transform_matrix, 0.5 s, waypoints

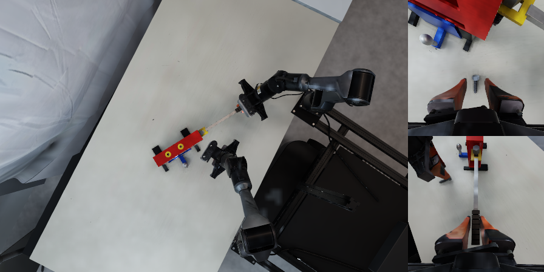R 247 -147 103, 30 47 -83, 84 -54 0, 16. L 241 55 54, 25 -3 -97, -14 -99 0, 37. Camera 297 66 1469, 2 -4 -100, -90 -44 0
right matrix: 0.448 0.843 0.298 0.247 0.703 -0.537 0.466 -0.147 0.553 0.000 -0.833 0.103; gripper: 0.016
left matrix: 0.959 -0.136 0.248 0.241 -0.132 -0.991 -0.033 0.055 0.250 -0.001 -0.968 0.054; gripper: 0.037

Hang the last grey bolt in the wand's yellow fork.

right matrix: 0.443 0.854 0.274 0.245 0.717 -0.521 0.464 -0.146 0.539 -0.009 -0.842 0.098; gripper: 0.000
left matrix: 0.961 -0.129 0.246 0.247 -0.125 -0.992 -0.033 0.053 0.248 0.001 -0.969 0.013; gripper: 0.036
